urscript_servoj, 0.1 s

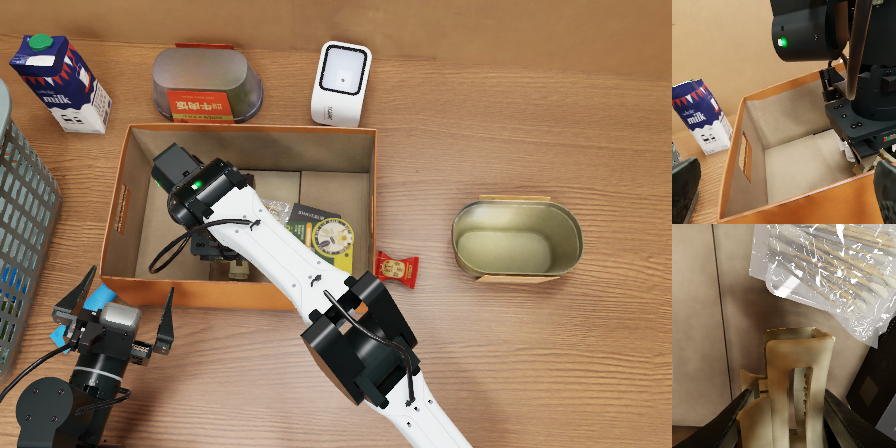R joints 49 146 134 -74 2 45, 344 127 63, 7 3 -100, 6 -100 -3, 37. L joints 2 1 1 -5 9 19, 242 230 189, 99 -13 -10, -15 -95 -28, 94. Camera 64 -44 923, 36 2 -93, 6 -100 0
servoj([0.8509, 2.5491, 2.3457, -1.2902, 0.0366, 0.7863]) # right
rq_move(154) # right
servoj([0.0293, 0.0237, 0.0100, -0.0852, 0.1533, 0.3313]) # left
rq_move(0) # left

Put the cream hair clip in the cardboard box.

servoj([0.8661, 2.5884, 2.3674, -1.2807, 0.0384, 0.8207]) # right
rq_move(169) # right
